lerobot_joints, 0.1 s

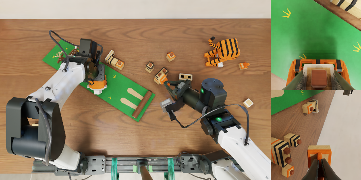R joints 17 63 26 9 -27 -106, 296 -92 184, 64 64 -42, 26 33 91, 5. L joints -9 103 67 -37 -2 -6, 382 203 79, 30 -1 -95, -2 -100 0, 31. Camera 65 33 784, 33 -1 -95, -1 -100 0
{"right_j1.pos": 17.0, "right_j2.pos": 62.9, "right_j3.pos": 26.1, "right_j4.pos": 8.7, "right_j5.pos": -27.3, "right_j6.pos": -106.1, "right_grip.pos": 6, "left_j1.pos": -9.0, "left_j2.pos": 103.0, "left_j3.pos": 67.2, "left_j4.pos": -36.8, "left_j5.pos": -1.7, "left_j6.pos": -6.4, "left_grip.pos": 34}

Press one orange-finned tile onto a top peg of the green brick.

{"right_j1.pos": 17.0, "right_j2.pos": 62.9, "right_j3.pos": 26.1, "right_j4.pos": 8.7, "right_j5.pos": -27.3, "right_j6.pos": -106.1, "right_grip.pos": 0, "left_j1.pos": -9.0, "left_j2.pos": 103.1, "left_j3.pos": 67.5, "left_j4.pos": -36.5, "left_j5.pos": -2.0, "left_j6.pos": -6.3, "left_grip.pos": 0}
